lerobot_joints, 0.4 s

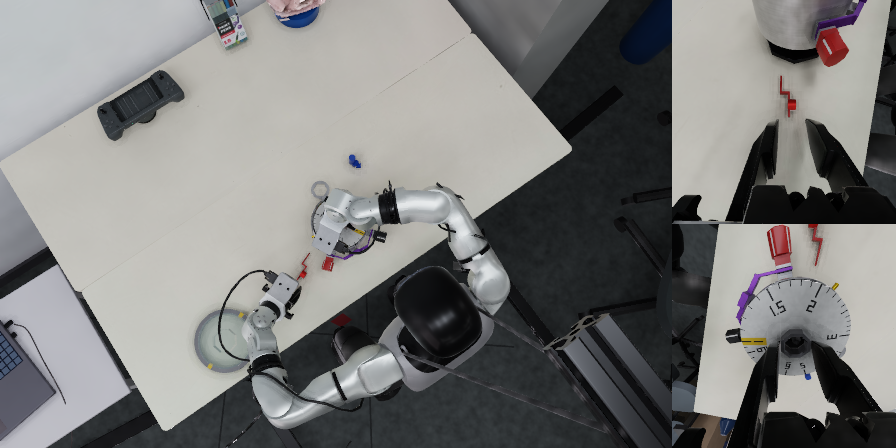R joints -116 -23 95 21 30 34 75, 301 13 129, -1 1 -100, 88 48 0, 31. L joints -29 86 -46 -4 -48 2 -43, 249 182 46, 25 -65 -71, -93 -38 2, 28. Camera 76 163 1440, 17 -10 -98, -56 -83 -1
{"right_j1.pos": -116.3, "right_j2.pos": -23.4, "right_j3.pos": 95.1, "right_j4.pos": 20.8, "right_j5.pos": 30.5, "right_j6.pos": 33.9, "right_j7.pos": 74.7, "right_grip.pos": 38, "left_j1.pos": -29.3, "left_j2.pos": 86.1, "left_j3.pos": -46.4, "left_j4.pos": -3.6, "left_j5.pos": -48.1, "left_j6.pos": 1.8, "left_j7.pos": -43.3, "left_grip.pos": 35}

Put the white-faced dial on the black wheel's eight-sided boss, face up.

{"right_j1.pos": -115.1, "right_j2.pos": -22.7, "right_j3.pos": 95.7, "right_j4.pos": 20.7, "right_j5.pos": 30.0, "right_j6.pos": 34.7, "right_j7.pos": 72.7, "right_grip.pos": 25, "left_j1.pos": -29.3, "left_j2.pos": 86.1, "left_j3.pos": -46.4, "left_j4.pos": -3.5, "left_j5.pos": -48.1, "left_j6.pos": 1.9, "left_j7.pos": -43.3, "left_grip.pos": 34}
